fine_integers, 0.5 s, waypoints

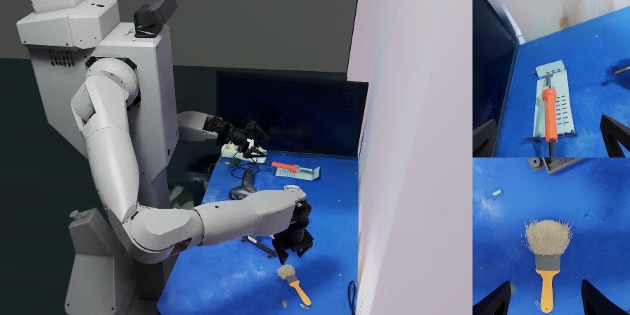R 557 -294 91, -2 3 -100, 85 53 -1, 61. L 448 252 137, 93 0 -36, -12 -94 -32, 89. Camera 495 -1290 1137, -9 82 -56, 99 11 0
55736,-29360,9080,-15078,-27174,-171,6089,44792,25169,13737,-24006,4239,-16422,8908

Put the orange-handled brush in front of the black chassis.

57543,-32927,6143,-15692,-27150,45,6162,44788,25176,13749,-23995,4233,-16433,8908
